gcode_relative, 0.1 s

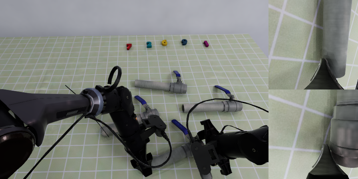R 220 -158 24, 37 21 -91, 86 28 42, 43. L 165 17 38, -46 -31 -84, -81 -24 53, 46. Camera 32 38 551, 62 0 -78, -2 -100 -2

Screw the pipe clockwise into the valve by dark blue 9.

T1 G91 G1 X0.2 Y0.5 Z0.2 A0.0 B0.0 C0.0 S30.4
T2 G91 G1 X0.0 Y0.0 Z-0.5 A-0.1 B0.3 C0.2 S38.4
